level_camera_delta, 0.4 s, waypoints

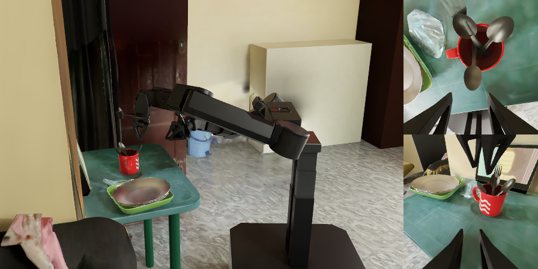R -147 690 1846, -62 20 -76, -78 1 63, 21. L -263 645 1740, -11 99 -11, -4 11 99, 46. Base. Camera 813, 0 34 94, 100 0 0

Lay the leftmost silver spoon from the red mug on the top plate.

R500500500500500500501 L495555503501503501501 B500500500
